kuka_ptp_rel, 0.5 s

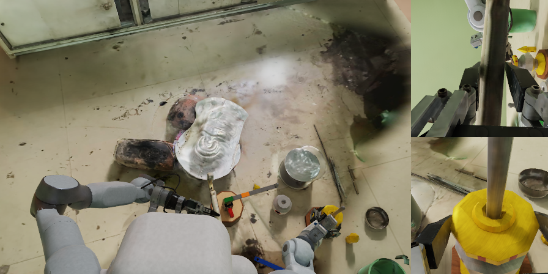R joints -90 70 35 91 42 2 38, 344 -548 140, 58 -64 -50, -73 -68 2, 85. L joints 9 -57 85 -70 66 -29 -61, 285 -79 272, -26 -96 0, 0 0 -100, 26. Camera -7 -37 1476, 45 1 -89, 5 -100 2

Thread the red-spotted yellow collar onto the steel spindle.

R: PTP_REL {A1 -0.09, A2 -0.02, A3 0.01, A4 0.13, A5 -0.02, A6 -0.32, A7 0.02}
R: GRIP(101.2)
L: GRIP(0.0)
